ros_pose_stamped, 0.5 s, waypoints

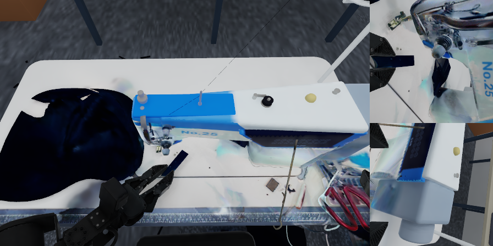R 269 -337 203, 79 20 -58, 27 -96 3, 108. L 288 93 41, 66 -61 -44, -67 -74 2, 21. Camera 157 39 571, 47 1 -88, -1 -100 -1
right_pose: {position: {x: 0.2692, y: -0.3368, z: 0.2028}, orientation: {x: -0.880, y: -0.130, z: -0.455, w: 0.048}}
right_gripper: {position: 0.1080}
left_pose: {position: {x: 0.2884, y: 0.0934, z: 0.0414}, orientation: {x: 0.794, y: -0.301, z: 0.490, w: 0.196}}
left_gripper: {position: 0.0206}

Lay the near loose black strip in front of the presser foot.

left_pose: {position: {x: 0.2876, y: 0.1394, z: 0.0193}, orientation: {x: 0.789, y: -0.322, z: 0.483, w: 0.200}}
left_gripper: {position: 0.0131}
